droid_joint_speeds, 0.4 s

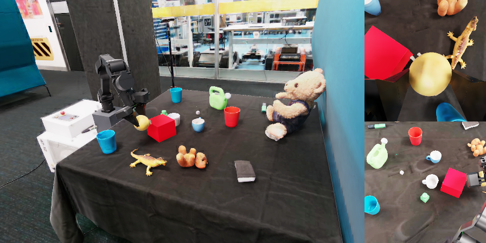R joints -34 134 132 -68 -14 -40, 463 -261 126, 40 2 -92, 15 -99 5, 57. Camera 1005 -913 536, -42 79 -46, 90 44 -7

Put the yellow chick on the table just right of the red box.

[-0.01, 0.20, -0.28, 0.28, -0.01, -0.04, 0.39]
